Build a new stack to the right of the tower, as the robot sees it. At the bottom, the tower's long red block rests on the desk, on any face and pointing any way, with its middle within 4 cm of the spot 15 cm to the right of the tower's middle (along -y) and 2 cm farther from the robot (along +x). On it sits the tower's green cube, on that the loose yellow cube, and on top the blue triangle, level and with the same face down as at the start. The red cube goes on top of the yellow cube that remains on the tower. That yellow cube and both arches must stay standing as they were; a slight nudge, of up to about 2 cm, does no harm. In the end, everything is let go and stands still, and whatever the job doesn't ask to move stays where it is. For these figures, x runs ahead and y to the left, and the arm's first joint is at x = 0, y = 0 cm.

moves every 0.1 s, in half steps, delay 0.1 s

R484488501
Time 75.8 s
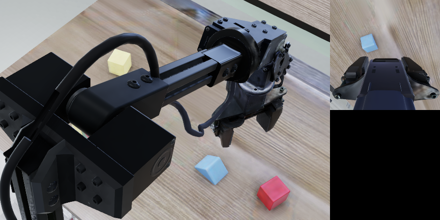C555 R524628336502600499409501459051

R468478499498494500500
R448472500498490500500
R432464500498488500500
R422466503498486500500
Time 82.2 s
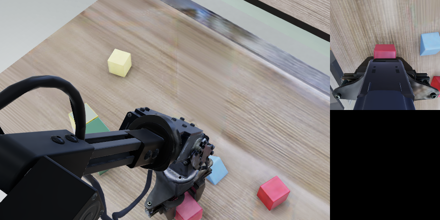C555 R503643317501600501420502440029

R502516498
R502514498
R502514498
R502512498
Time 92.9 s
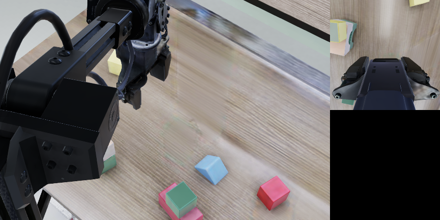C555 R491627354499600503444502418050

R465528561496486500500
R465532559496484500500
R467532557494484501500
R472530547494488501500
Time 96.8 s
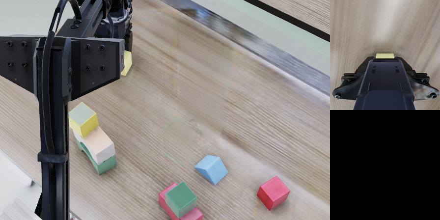C555 R479646383498600500463500407028

R502504502502502500492
hold
hold
hold
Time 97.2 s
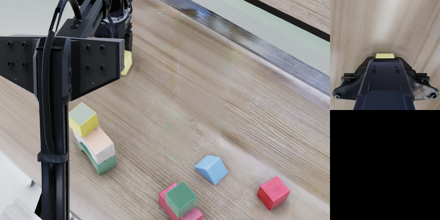C555 R479646383498600501463500407028

hold
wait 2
R502480500
R502460502
R508440481500510500490
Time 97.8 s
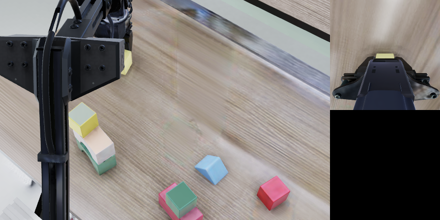C555 R479646383498600501463500407028

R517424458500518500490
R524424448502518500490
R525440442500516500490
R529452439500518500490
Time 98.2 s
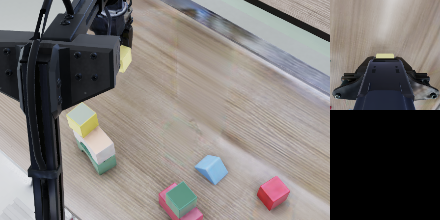C555 R480636375498600501457500410028

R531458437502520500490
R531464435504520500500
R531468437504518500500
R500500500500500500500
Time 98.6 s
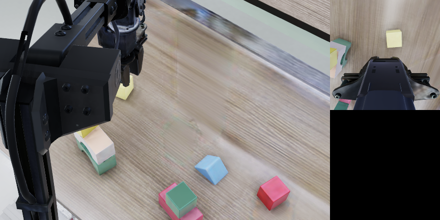C555 R485631361498600498447497415017

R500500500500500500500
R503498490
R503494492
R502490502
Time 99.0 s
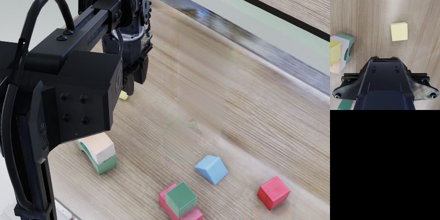C555 R486632359498600497446496416017

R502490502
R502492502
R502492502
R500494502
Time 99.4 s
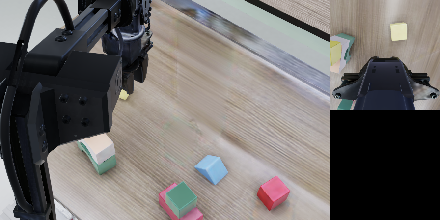C555 R486631359498600497446497416017

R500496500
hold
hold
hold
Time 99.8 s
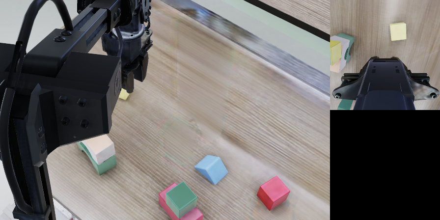C555 R486631359498600498446497416017

hold
R500500500500500500522
R500500500500500500522
R500500500500500500512
hold
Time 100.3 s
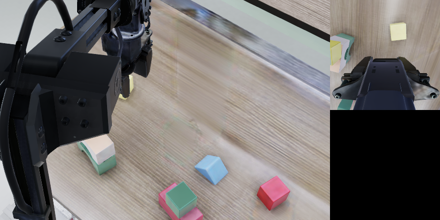C555 R486631359498600498446497416038

hold
hold
hold
R488516523502494500512
R476532544502488500512
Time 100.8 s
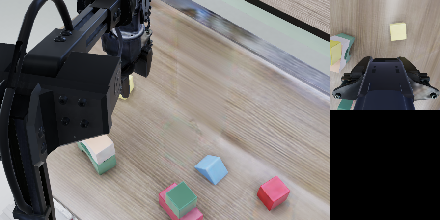C555 R486631360498600498446498416041

R477532540502488500507
R476534530500486500500
R478532530502486500500
R484528527502490500500
